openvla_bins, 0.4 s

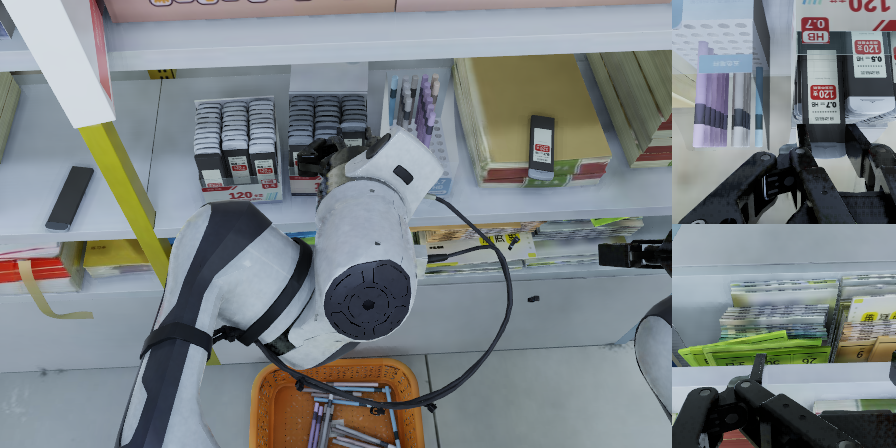R 398 36 785, -3 2 100, -100 4 -3, 88. L 22 -110 752, -1 -50 87, -100 2 0, 32. Camera 718, 0 -52 -85

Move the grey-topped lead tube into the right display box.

128 128 128 128 128 128 255 128 129 133 125 128 128 133
